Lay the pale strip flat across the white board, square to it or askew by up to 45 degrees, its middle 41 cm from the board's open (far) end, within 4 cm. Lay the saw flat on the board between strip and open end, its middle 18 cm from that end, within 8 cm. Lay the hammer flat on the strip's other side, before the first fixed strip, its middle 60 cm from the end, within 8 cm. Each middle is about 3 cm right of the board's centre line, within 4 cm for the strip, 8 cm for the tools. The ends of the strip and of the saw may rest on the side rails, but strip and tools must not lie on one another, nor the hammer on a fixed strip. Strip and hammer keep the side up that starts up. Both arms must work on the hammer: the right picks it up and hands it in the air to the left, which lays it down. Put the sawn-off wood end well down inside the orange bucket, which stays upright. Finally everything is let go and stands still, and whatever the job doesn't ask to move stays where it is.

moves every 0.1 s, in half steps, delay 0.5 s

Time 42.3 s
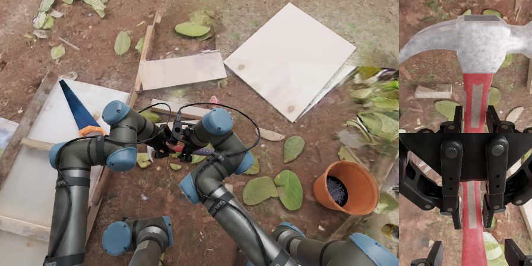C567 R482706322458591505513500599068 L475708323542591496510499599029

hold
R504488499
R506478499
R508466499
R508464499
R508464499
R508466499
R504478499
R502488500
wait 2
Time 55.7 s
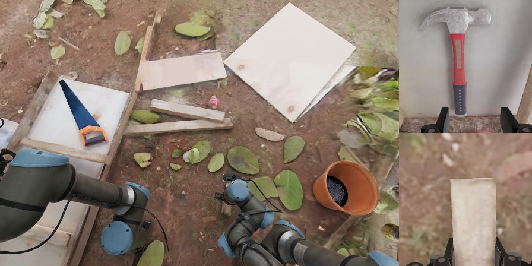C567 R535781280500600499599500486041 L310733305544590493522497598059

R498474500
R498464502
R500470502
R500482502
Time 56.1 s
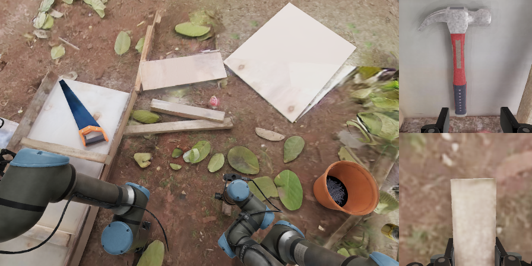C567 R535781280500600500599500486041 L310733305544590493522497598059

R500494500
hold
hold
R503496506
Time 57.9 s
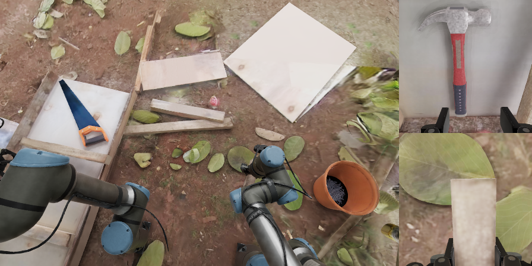C567 R571755309500600500593500462041 L310733305544590493522497598059

R724440444500524500490
R707444429500522500490
R685452418500520500490
R656458414500516500490
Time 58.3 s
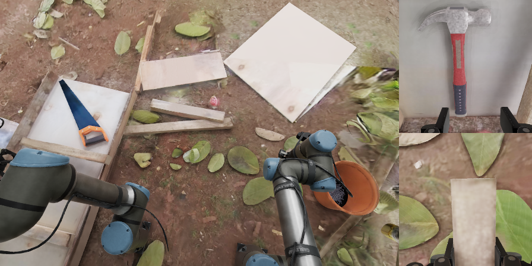C567 R612742315500600500585500447041 L310733305544590493522497598059

R625468421500514500490
R591476437500510500490
R554486459498506500490
R523494482
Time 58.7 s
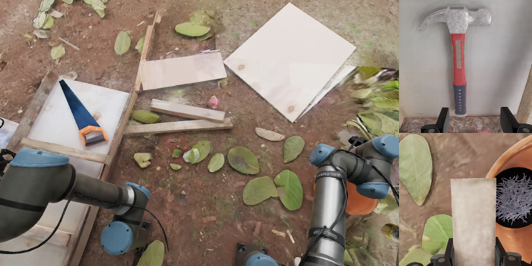C567 R651732303500600500576500435041 L310733305544590493522497598059

R505498495
hold
hold
hold
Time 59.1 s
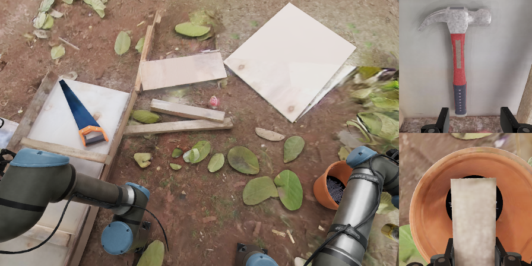C567 R669727291500600500571500430041 L310733305544590493522497598059

R504520501
R507570507
R509634509
R502678502
R494686491
R487662484
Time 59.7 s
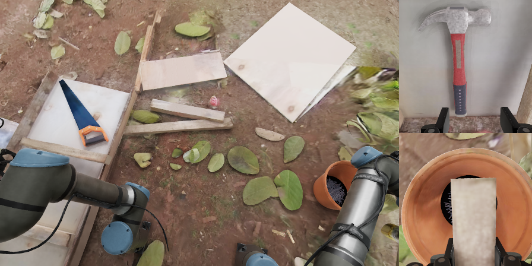C567 R670727290500600499571499430041 L310733305544590493522497598059

R489610483
R493552491
R497514496
hold
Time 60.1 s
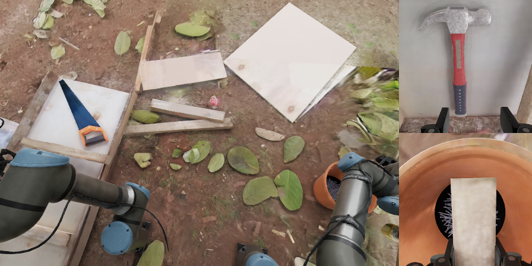C567 R671755291500600500571499430041 L310733305544590493522497598059

hold
hold
R498514500
R500524500502502502490
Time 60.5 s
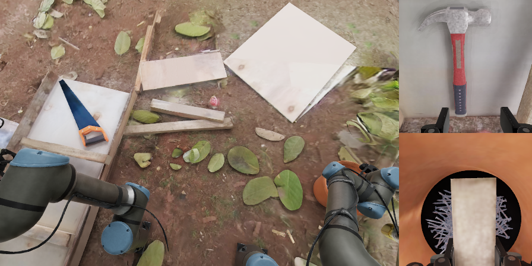C567 R670768289500600499571499430041 L310733305544590493522497598059

R500530500
R500526500
R498524498
R500522500
R500514500
R500512500
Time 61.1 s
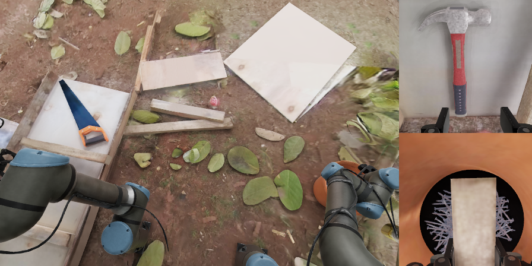C567 R670772289500600500571501429041 L310733305544590493522497598059

R500512500
R500512500
R500508500
R500504500500500500528
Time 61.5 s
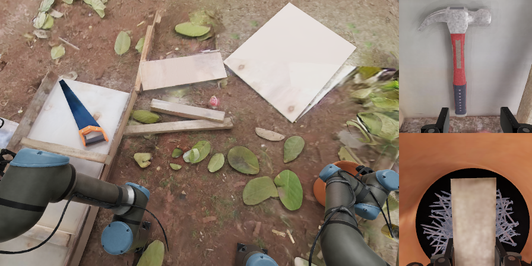C567 R669776289500600500571501429041 L310733305544590493522497598059

R500502500500500500528
R500500500500500500528
R500500500500500500520
R500500500500500500507
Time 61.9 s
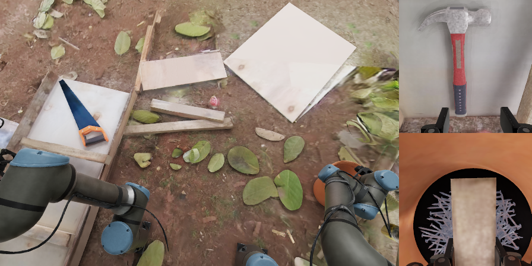C567 R669777289500600500571501429041 L310733305544590493522497598059

hold
hold
hold
hold
